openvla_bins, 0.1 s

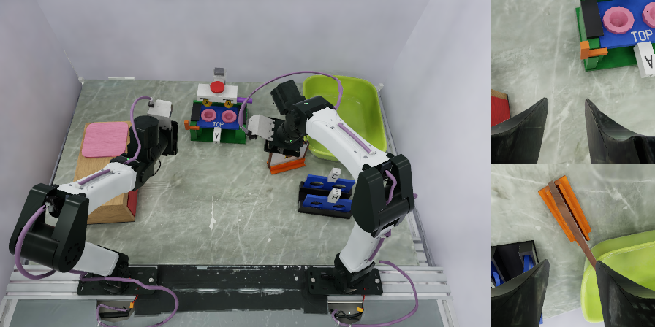R 125 -49 963, -22 24 95, 13 -95 27, 49. L -230 -82 986, 14 -54 83, 98 18 -5, 40. Camera 946, 4 -51 -86

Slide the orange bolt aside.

126 130 127 132 127 138 141 133 123 136 129 129 130 114
